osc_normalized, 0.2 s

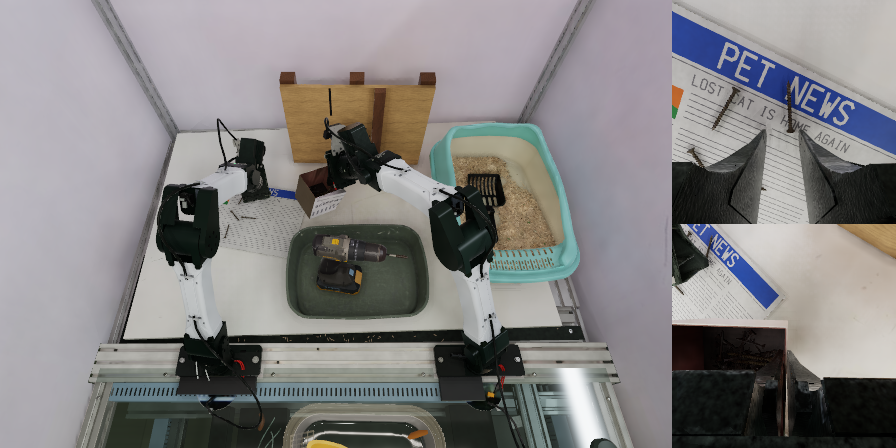R 457 42 121, 52 56 -65, 55 -80 -25, 3. L 474 265 25, 53 15 -84, 24 -97 -2, 28. Camera -177 -3 949, 51 3 -86, 0 -100 -3

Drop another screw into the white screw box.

[0.000, 0.000, 0.000, 0.000, 0.000, 0.000, 1.00, -0.001, -0.003, 0.001, 0.001, -0.002, -0.001, 0.34]
